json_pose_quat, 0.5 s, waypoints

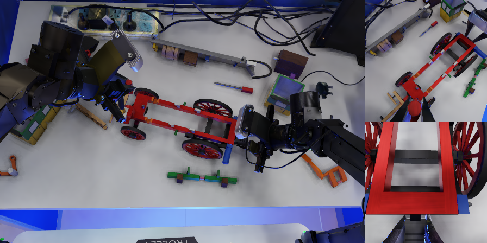R 280 -186 43, 22 67 -71, 95 -30 0, 22. L 328 68 233, 33 -63 -71, -87 -49 2, 13. Camera -4 10 856, 38 -7 -92, -4 -100 6
{"right": {"position": [0.280, -0.186, 0.043], "rotation": [0.225, -0.745, -0.546, -0.311], "gripper": 0.022}, "left": {"position": [0.328, 0.068, 0.233], "rotation": [0.203, 0.799, -0.464, 0.325], "gripper": 0.013}}

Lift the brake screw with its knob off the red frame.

{"right": {"position": [0.281, -0.186, 0.043], "gripper": 0.000}, "left": {"position": [0.343, 0.090, 0.235], "rotation": [0.192, 0.799, -0.466, 0.328], "gripper": 0.000}}
